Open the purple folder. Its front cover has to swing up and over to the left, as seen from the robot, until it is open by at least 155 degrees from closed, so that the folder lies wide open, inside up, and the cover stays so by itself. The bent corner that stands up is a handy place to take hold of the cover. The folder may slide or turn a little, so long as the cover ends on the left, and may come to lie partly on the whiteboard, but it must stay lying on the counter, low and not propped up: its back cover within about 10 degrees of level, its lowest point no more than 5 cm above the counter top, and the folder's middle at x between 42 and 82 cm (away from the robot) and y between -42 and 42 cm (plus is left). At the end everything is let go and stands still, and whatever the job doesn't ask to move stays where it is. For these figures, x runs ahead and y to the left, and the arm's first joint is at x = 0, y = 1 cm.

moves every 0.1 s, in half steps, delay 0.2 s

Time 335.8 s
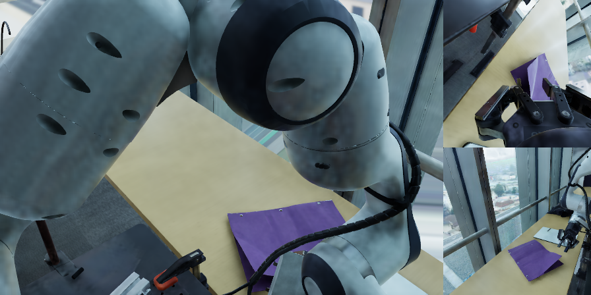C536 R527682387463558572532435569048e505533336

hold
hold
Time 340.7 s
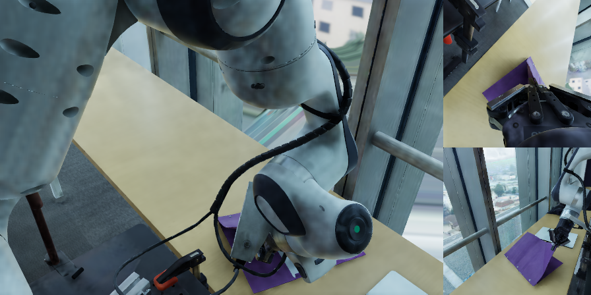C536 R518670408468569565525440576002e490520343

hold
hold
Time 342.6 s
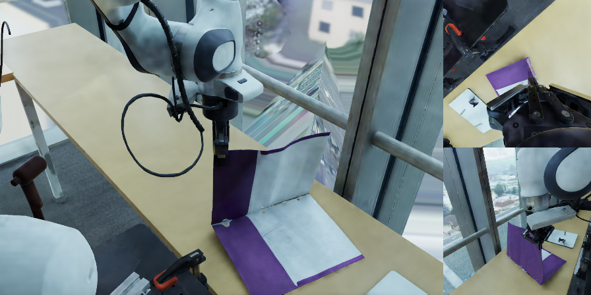C536 R498645436504599486497514599002e450513358

R475534579446500475498
R479544580458488474518
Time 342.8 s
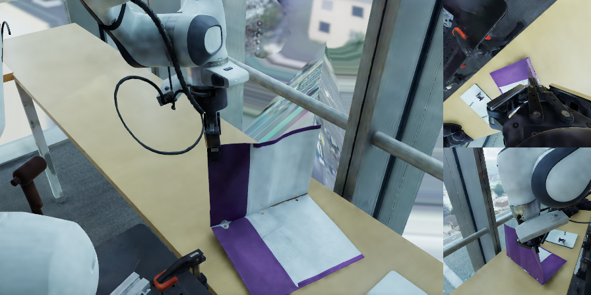C536 R496646440509597477497524597002e448518364

R481554580470474475518
R483566576480462476534
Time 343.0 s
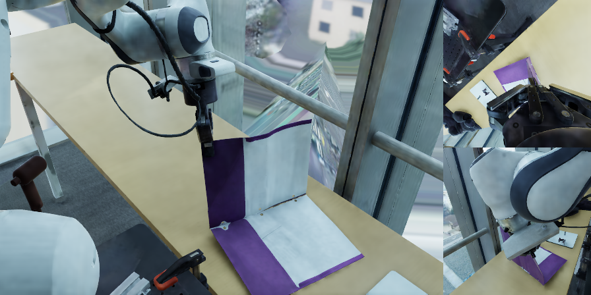C536 R492648447517591463499538593004e445529373

R480570568484458479525
R486550545489468487516
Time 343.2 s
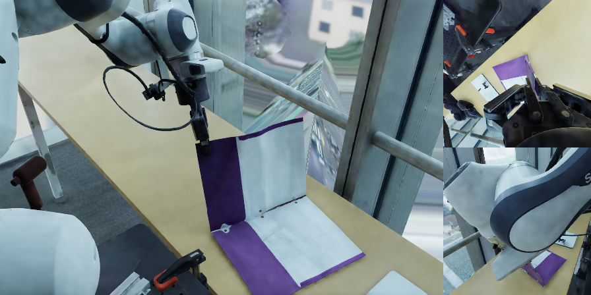C536 R491652453527588461493542590022e442537378

R492554543489466489522
R498558544491460489515
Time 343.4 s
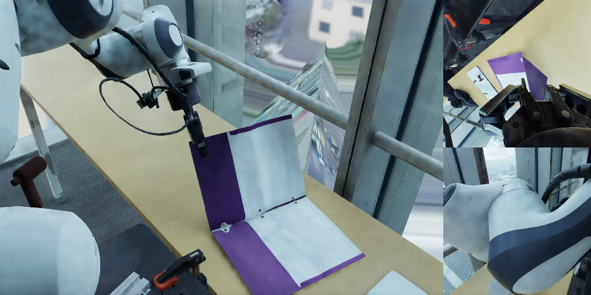C536 R489657458536585462487545588039e439544380

R501546536493468493513
R501562536493464491519
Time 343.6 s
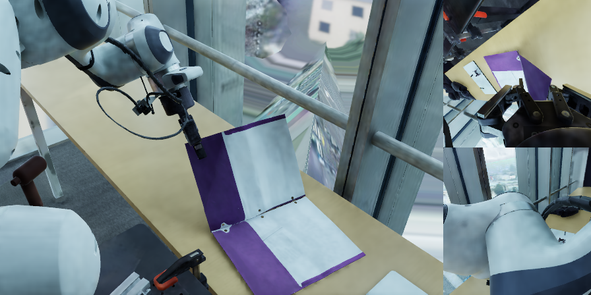C536 R488660461542583463482547586049e437548382

R501572538491460489514
R505560530491466493512
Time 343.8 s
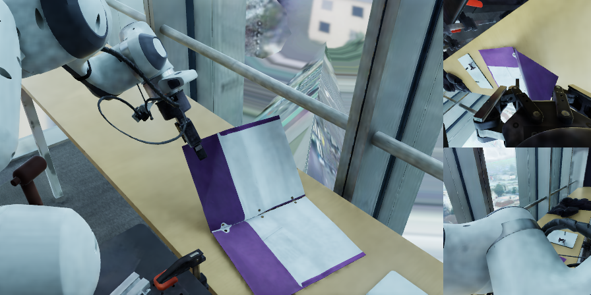C536 R488663463547582466478548585055e436551383

R507570530491462491516
R511578531491458489513
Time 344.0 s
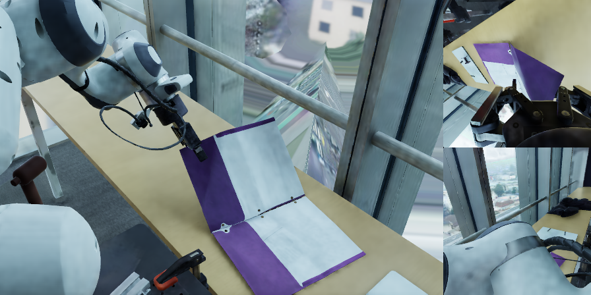C536 R488668466552579469473550582066e434555384

R512564525491466493510
R512572523491466491508
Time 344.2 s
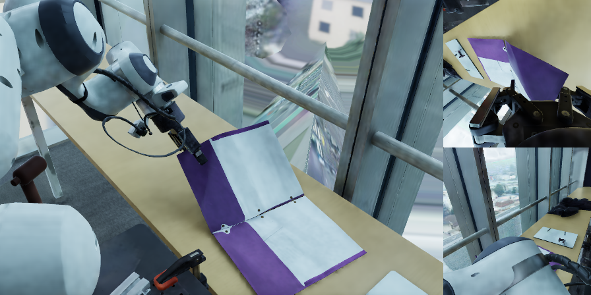C536 R488673469559577475466552578080e432560385

R514578525491464491507
R506570528491468493507
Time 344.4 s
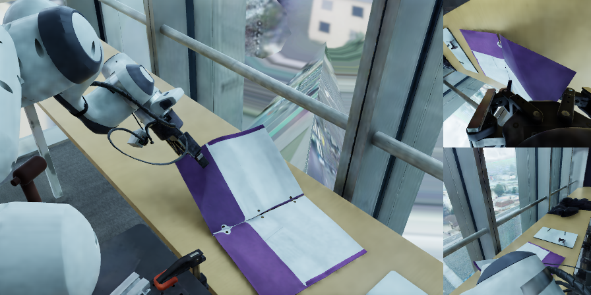C536 R488677470562575478463553576081e432563385

R496564528492474495500
R481540532494480497500
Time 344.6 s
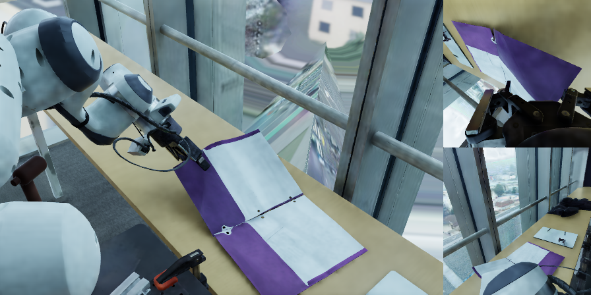C536 R489684473567572483457556571088e431569385

R471522537494484497500
R469480535494488499500
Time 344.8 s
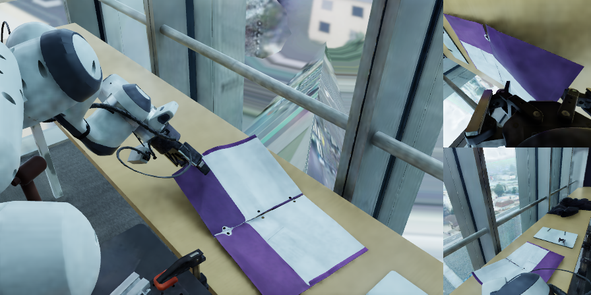C536 R487687475569571486455557569088e430573385

R470446529494494501500
R481404514492498501500
